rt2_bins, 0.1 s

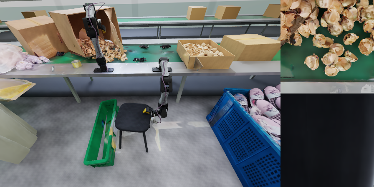R -359 -124 404, -9 98 -15, 0 15 99, 93. L 273 351 983, 45 1 -89, 2 -100 0, 94. Camera -1021 -105 1273, 75 2 -67, 1 -100 -2

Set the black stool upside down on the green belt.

0 129 128 127 128 128 128 1 128 128 128 128 128 128 0
